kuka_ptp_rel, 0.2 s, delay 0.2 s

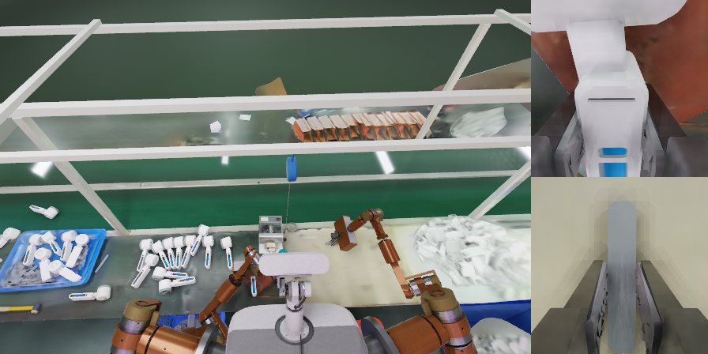R joints 158 -62 -94 -74 52 100 -71, 501 -303 15, 0 39 -92, 100 1 0, 12. L joints 27 109 -58 -101 -2 131 -59, 311 122 86, 1 -1 -100, 7 -100 1, 18. Camera -113 63 1297, 65 -1 -76, -3 -100 -1

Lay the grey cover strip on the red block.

R: PTP_REL {A1 -0.93, A2 -1.04, A3 3.66, A4 -3.54, A5 -2.07, A6 3.43, A7 2.31}
R: GRIP(8.6)
L: PTP_REL {A1 0.09, A2 -1.66, A3 1.53, A4 -0.57, A5 -2.30, A6 -0.72, A7 -1.96}
L: GRIP(4.8)
